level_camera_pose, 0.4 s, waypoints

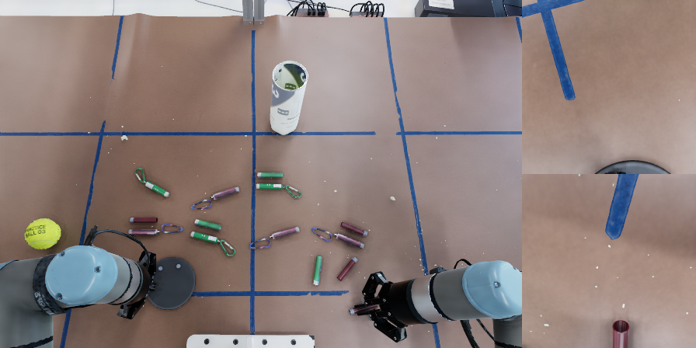R 223 779 -15, -41 91 -10, 26 1 -97, 12. L -239 777 32, 0 100 0, 26 0 96, 8. Camera 795, 1 94 35, 100 -1 0
R556695246459591490526501403012 L440694258500600500526500596008

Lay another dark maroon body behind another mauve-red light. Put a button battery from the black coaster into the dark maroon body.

R556687246459591490526500403000 L440686258500600500526500596000
